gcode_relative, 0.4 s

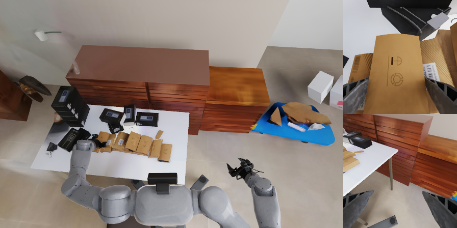R 260 -407 236, 78 29 -56, 37 -93 3, 78. L 487 505 53, 56 -7 -83, -20 -98 -5, 78. Camera -111 -40 1357, 54 1 -84, -1 -100 -1

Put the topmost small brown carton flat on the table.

T2 G91 G1 X0.3 Y0.7 Z2.3 A-0.1 B-0.2 C-0.1 S66.9
